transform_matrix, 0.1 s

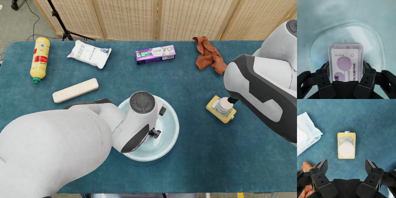R 553 -301 197, 0 0 -100, -79 62 0, 75. L 428 24 25, -1 0 -100, -47 -89 0, 59. Camera 244 -9 852, 37 3 -93, 9 -100 0
right matrix: -0.618 -0.786 0.002 0.553 -0.786 0.618 -0.001 -0.301 0.000 -0.002 -1.000 0.197; gripper: 0.075
left matrix: 0.885 -0.465 -0.006 0.428 -0.465 -0.885 0.002 0.024 -0.007 0.001 -1.000 0.025; gripper: 0.059

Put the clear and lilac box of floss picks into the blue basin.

right matrix: -0.618 -0.786 0.000 0.553 -0.786 0.618 -0.001 -0.301 0.001 -0.001 -1.000 0.197
left gripper: 0.025
